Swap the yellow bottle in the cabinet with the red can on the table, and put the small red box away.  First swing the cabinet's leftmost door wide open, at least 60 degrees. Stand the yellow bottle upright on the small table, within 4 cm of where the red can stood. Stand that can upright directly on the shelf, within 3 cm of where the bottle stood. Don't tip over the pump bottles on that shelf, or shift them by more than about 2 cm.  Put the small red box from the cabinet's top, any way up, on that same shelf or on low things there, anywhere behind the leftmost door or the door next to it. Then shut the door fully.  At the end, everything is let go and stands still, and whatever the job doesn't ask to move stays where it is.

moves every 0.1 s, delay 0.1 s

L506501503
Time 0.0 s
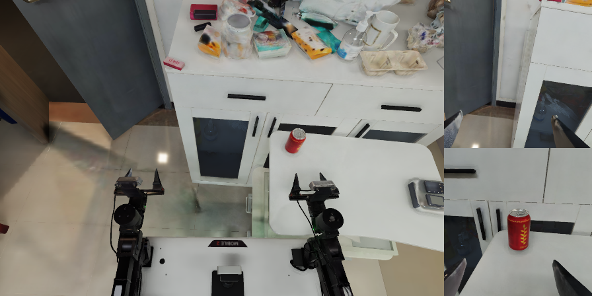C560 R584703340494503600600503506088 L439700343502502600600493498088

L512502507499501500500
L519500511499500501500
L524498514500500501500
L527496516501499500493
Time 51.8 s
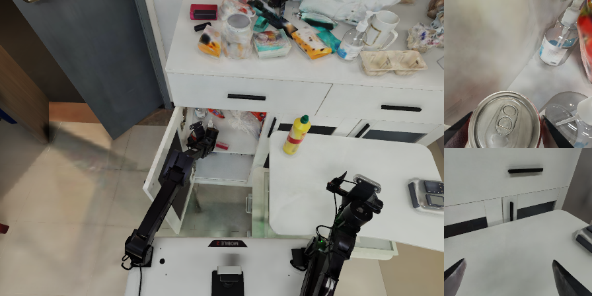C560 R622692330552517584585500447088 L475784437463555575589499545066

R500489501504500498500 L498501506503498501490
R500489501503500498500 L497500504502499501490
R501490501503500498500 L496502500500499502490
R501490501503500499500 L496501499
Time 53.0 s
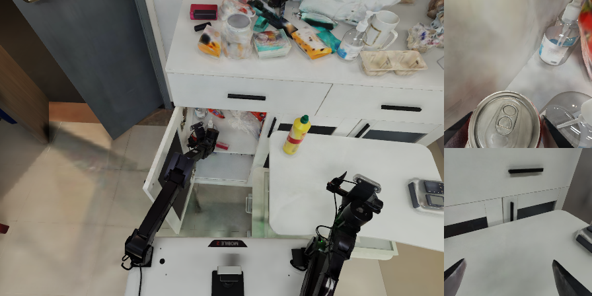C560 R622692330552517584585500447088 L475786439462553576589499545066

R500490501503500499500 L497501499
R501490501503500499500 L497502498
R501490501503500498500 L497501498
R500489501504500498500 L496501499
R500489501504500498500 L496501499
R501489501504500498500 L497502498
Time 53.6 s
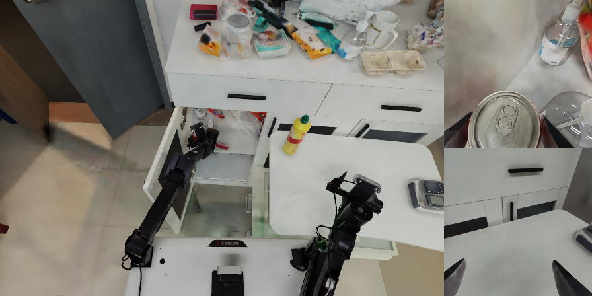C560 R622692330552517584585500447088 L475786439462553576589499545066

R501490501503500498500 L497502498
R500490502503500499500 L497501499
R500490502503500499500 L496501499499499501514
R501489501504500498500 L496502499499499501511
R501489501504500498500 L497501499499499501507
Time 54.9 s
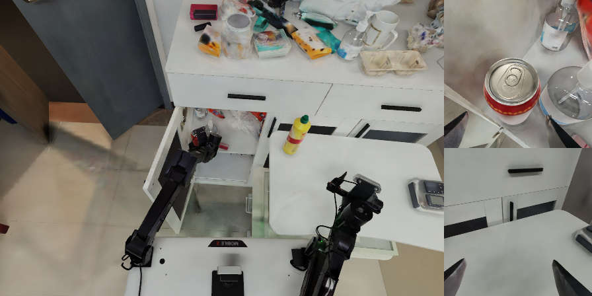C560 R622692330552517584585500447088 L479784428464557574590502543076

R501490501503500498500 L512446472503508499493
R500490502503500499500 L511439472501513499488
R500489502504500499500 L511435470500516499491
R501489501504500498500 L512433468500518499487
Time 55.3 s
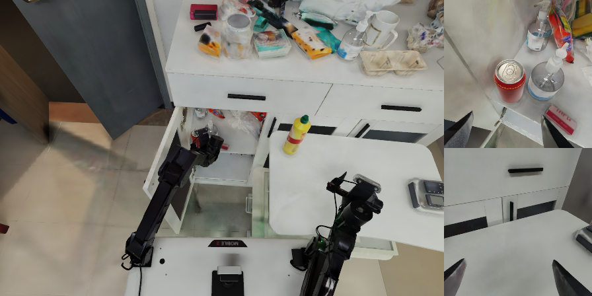C560 R622693330552518584585500447088 L485762414477558578596500528062

R501489501504500498500 L513435467499518500491
R500489501504500498500 L509437465498518500487
R500489501503500498500 L504438463496517501490
R501490501503500498500 L495440463495514502484
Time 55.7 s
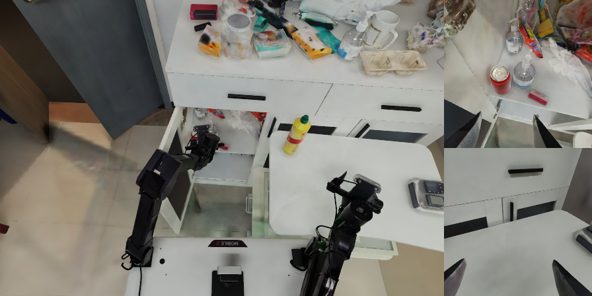C560 R622692330552517584585500447088 L489737399497560580600499505045

R501490501503500498500 L489442463493512502488
R500490501503500499500 L477447463491509503482
R500490501503500499500 L469450464490506503487
R501490501503500499500 L459454466489502503482
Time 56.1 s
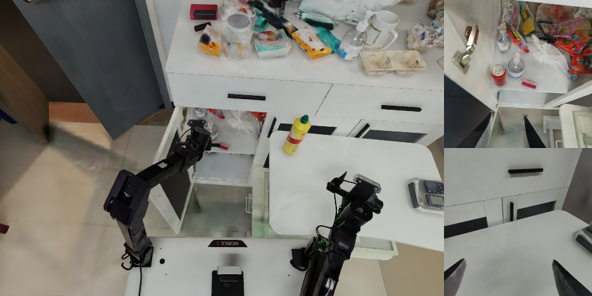C560 R622692330552517584585500447088 L485716387506566575600499493025

R501489501504500498500 L456455467489501503487
R500489501504500498500 L447464469490501503489
R500489502504500498500 L441473471489501503495
R501490501503500498500 L435490477490501503495
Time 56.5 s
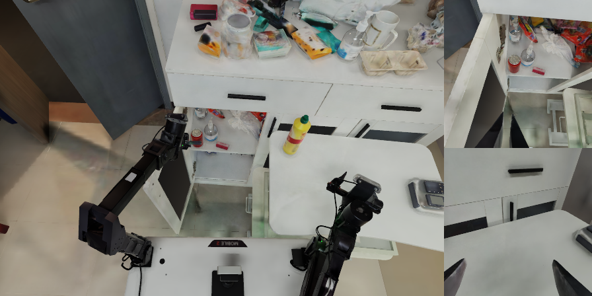C560 R622692330552517584585500447088 L463698375505576565600499493001

R501489501503500498500 L434501482492502502500
R500490502503500498500 L436513486493502502500
R500490502503500499500 L441519488494503501500
R501489501504500499500 L464531491497503501500
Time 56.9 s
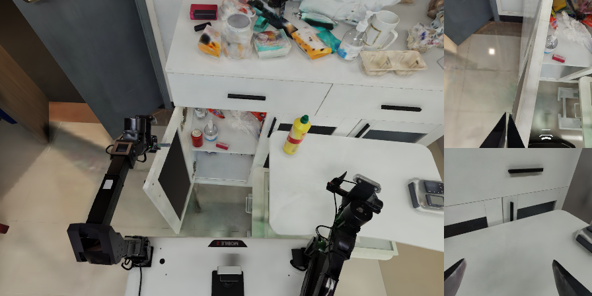C560 R622692330552517584585500447088 L440701371504581559600499494000

R501489500504500498500 L486541495499503501500
R500489501504500498500 L501536500501503500500
R500490502503500498500 L502525504
R501490501503500498500 L501511504
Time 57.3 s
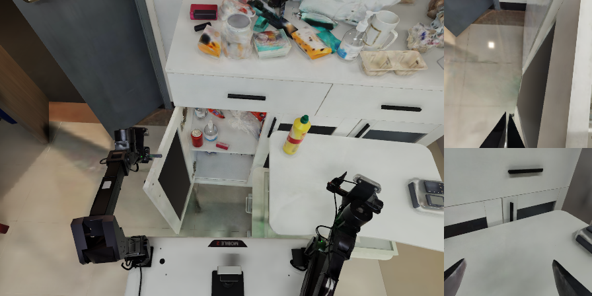C560 R622692330552517584585500447088 L434715368505583555600499492000

R501490501503500498500 L500501503
R500490501504500499500 L500497503
R500489501504500499500 L500498501
R501490501503500498500 L500498501
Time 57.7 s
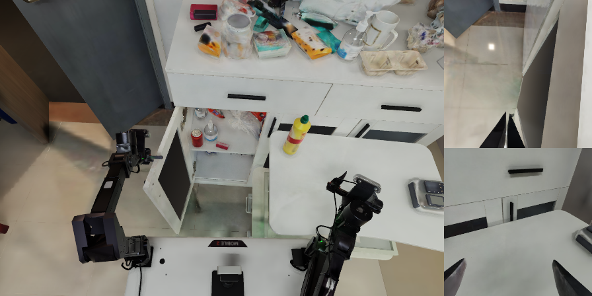C560 R622692330552517584585500447088 L434717368505582556600500492000

R501490501503500498500 L500498501
R500490502503500498500 L500498501
R500490502503500499500 L500498501
R501490501503500499500
R501489501504500498500
R500489501504500498500
R500489501504500498500
R501490501503500499500
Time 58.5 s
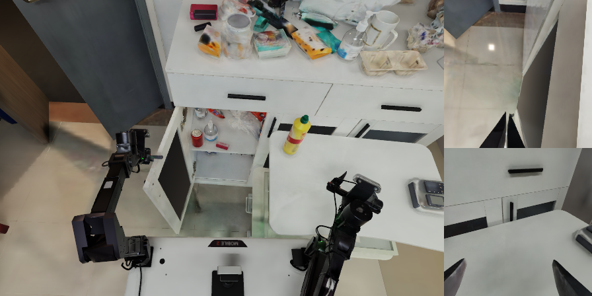C560 R622692330552517584585500447088 L434717368505582557600500492000

R501490501503500499500
R500490501503499498500
R500489501503499498500
R500489502504500498500
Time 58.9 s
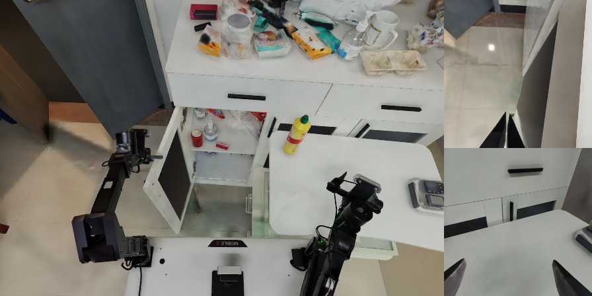C560 R622692330552517584585500447088 L434717368505582557600500492000

R500490502503500498500
R501490501503500499500
R501490501504500499500
R500489501504500498500
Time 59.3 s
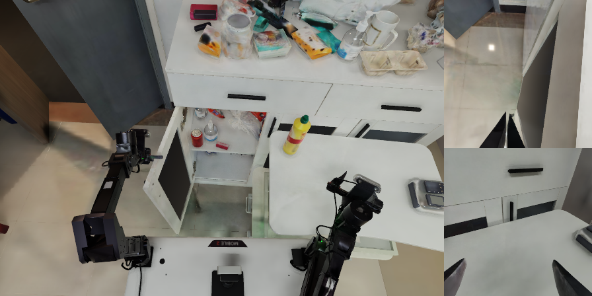C560 R622692330552517584585500447088 L434717368505582557600500492000

R500489501503500498500
R501490501503500498500
R501490501503500498500
R500490501503500499500 L513500499
R500490502503500499500 L525500497500501500500
R501490501503500498500 L535501493500503500500
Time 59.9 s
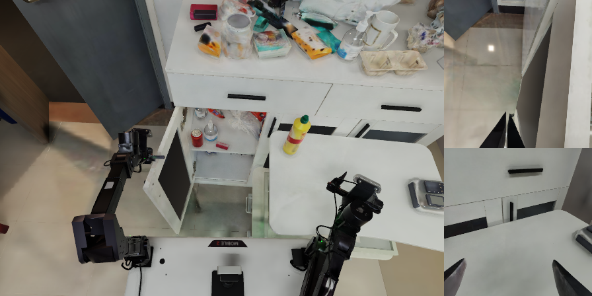C560 R622692330552517584585500447088 L438717369506582557600500490000

R501489501504500498500 L538503490499503500500
R500489501504500498500 L553507488497507497500
R500489501504500498500 L561510487496510495500
R501489501503500498500 L566510490495512495500
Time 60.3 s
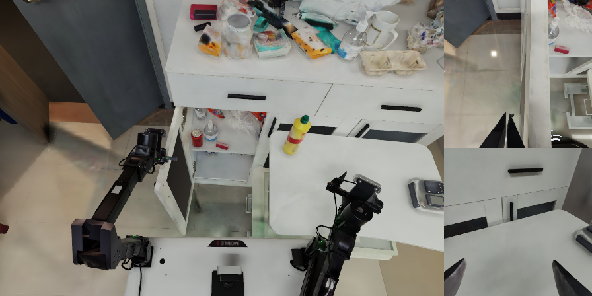C560 R622692330552517584585500447088 L454714368505579561599505485000

R501490501503500499500 L565510492495513496500
R500490501503500499500 L562510497495513497500
R500489502504500498500 L564509502496514496500
R501489501504500498500 L565507508497515495500
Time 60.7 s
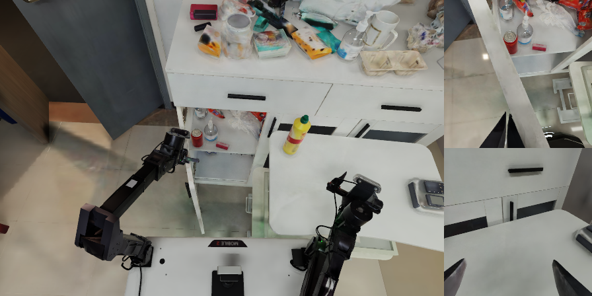C560 R622693330552518584585500447088 L474715369512580558596505473000

R501489501504500498500 L565506513498515495500
R500490501503500498500 L562504520505515493500
R500490502503500498500 L561503525511515490500
R501490501503500499500 L559499533516511487500
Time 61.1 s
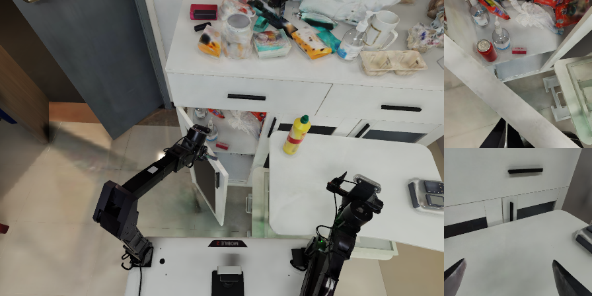C560 R622692330552517584585500447088 L492720376521579558592505461000

R501490501504500499500 L558496538519507486500
R500489501504500498500 L552492541520502486500
R500489501503500498500 L546490541519498487500
R501490501503500498500 L536489539517496489500
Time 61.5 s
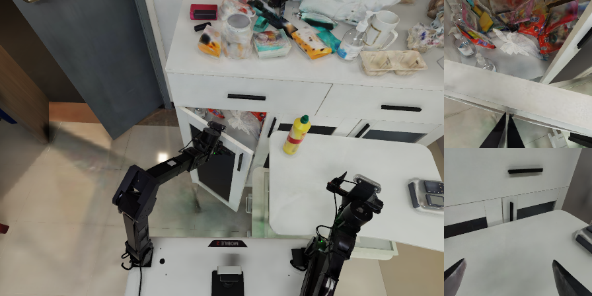C560 R622692330552517584585500447088 L507722389529563572591504460000

R501490501503500499500 L530489537515496490500
R500490501503500499500 L522489533513496492500
R500490502503500498500 L518490531512497493500
R500489501504500498500 L514491527510497494500
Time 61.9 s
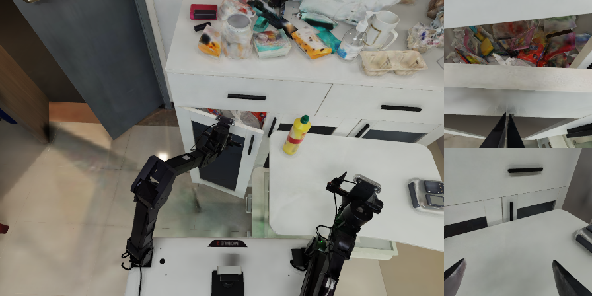C560 R622693330552518583585500447088 L515722400530551581593502464000

R501489501504500498500 L511491526509497495500
R501489501504500498500 L508492523508496496500
R500490501503500498500 L506492522508496496500
R500490502503500499500 L504493520507497496500
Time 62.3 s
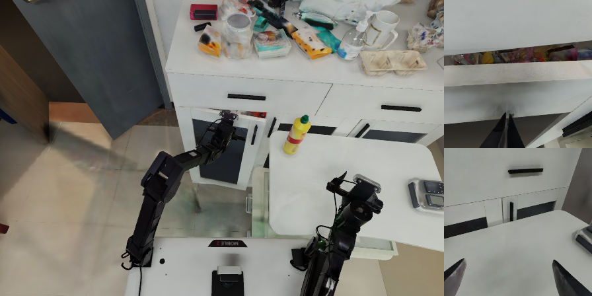C560 R622692330552517584585500447088 L519722410528542586595502468000

R501490501503500499500 L503493519506497497500
R501490501504500499500 L502494517506497497500
R500489501504500498500 L501495516505497498500
R500489501503499498500 L500495511504498498500
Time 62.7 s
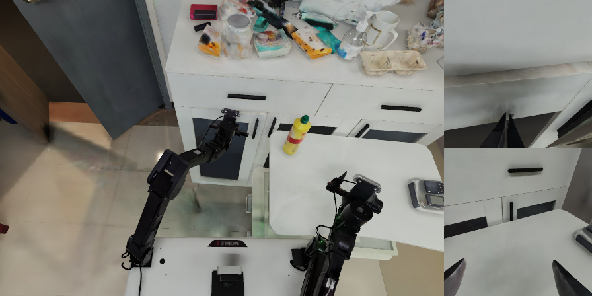C560 R622692330552517583585500447088 L522721415528537589595501470000

R501489501503500498500 L498496506503499499500
R500490502503500498500 L497497504
R500490501504500498500 L497497503
R501489501504500499500 L497497503
